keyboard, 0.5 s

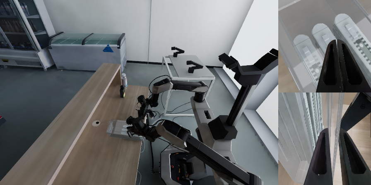R -8 776 603, -37 19 -91, -5 -98 -19, 8. L -81 773 549, -67 52 54, 63 0 78, 0. Camera 864, 0 62 78, 100 0 0

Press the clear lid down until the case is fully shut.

R> a1 r2 s1 j1 x8 L> a1 r2 w1
